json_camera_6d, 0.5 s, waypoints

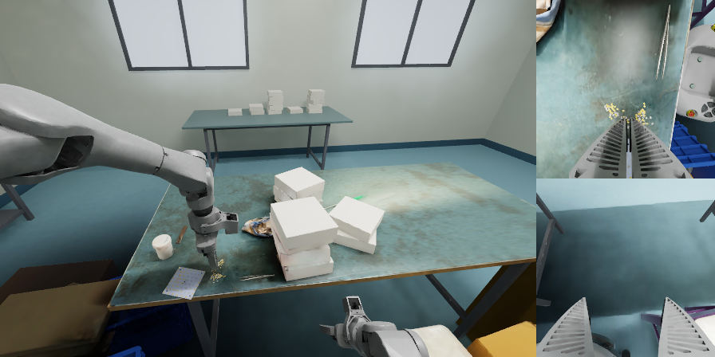R 253 532 769, -1 50 87, 100 -1 1, 119. L -182 297 736, 1 86 50, 22 49 -84, 4. Base. Camera 655, 0 -86 -50
{"right": {"position": [0.253, 0.532, 0.769], "rotation": [-0.011, -0.867, 0.497, 1.000, -0.007, 0.011], "gripper": 0.119}, "left": {"position": [-0.182, 0.297, 0.736], "rotation": [0.976, -0.117, 0.185, 0.219, 0.491, -0.843], "gripper": 0.004}, "base": [0.000, 0.000, 0.000]}

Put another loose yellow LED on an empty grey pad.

{"right": {"position": [0.253, 0.532, 0.769], "rotation": [-0.011, -0.867, 0.499, 1.000, -0.007, 0.011], "gripper": 0.119}, "left": {"position": [-0.165, 0.296, 0.750], "rotation": [0.943, -0.172, 0.286, 0.333, 0.471, -0.817], "gripper": 0.004}, "base": [0.000, 0.000, 0.000]}
